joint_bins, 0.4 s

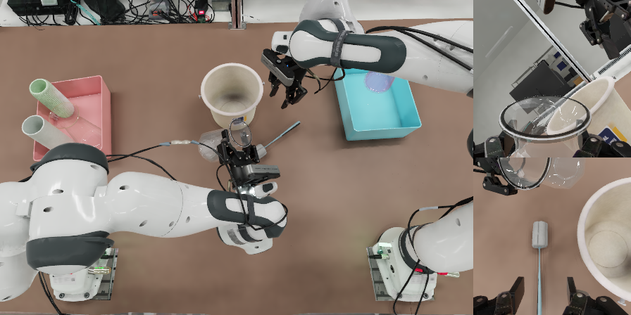R joints 13 14 22 -110 17 119 -99, 448 -131 231, -24 25 -94, 81 58 -6, 52. L joints -80 37 -7 -111 89 79 -107, 330 13 230, 98 20 7, 20 -73 -66, 70. Camera -62 -14 1057, 35 2 -94, 0 -100 -2

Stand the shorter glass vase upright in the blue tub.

126 133 132 147 147 110 129 155 130 126 128 127 129 132 135 87
